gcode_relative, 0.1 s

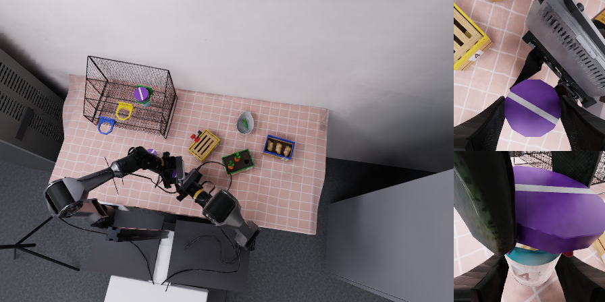R 196 18 61, 50 75 -44, 85 -52 8, 48. L 197 19 135, 0 -34 -94, -96 -26 9, 59. Camera -6 -209 1212, 29 4 -96, 14 -99 1

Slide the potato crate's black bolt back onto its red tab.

T1 G91 G1 X-0.2 Y-0.5 Z-0.4 A0.0 B0.0 C0.0 S2.5
T2 G91 G1 X-1.1 Y-0.1 Z-3.1 A-1.1 B-3.1 C0.1 S17.4
